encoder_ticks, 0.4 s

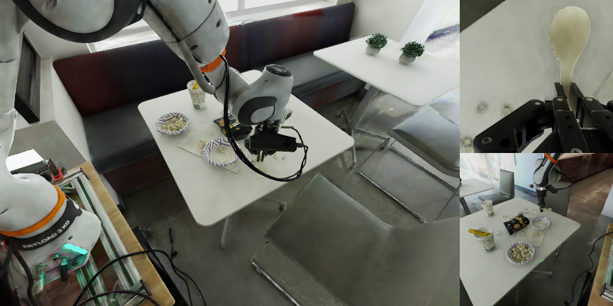R joints -17 36 4 -111 -3 147 -59, 596 -139 50, -1 1 -100, -73 69 2, 11. Camera 176 -430 646, 44 49 -75, 75 -67 1
1855,2459,2093,783,2017,3724,1377,11

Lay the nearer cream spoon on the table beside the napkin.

1857,2337,2066,573,2035,3819,1463,0
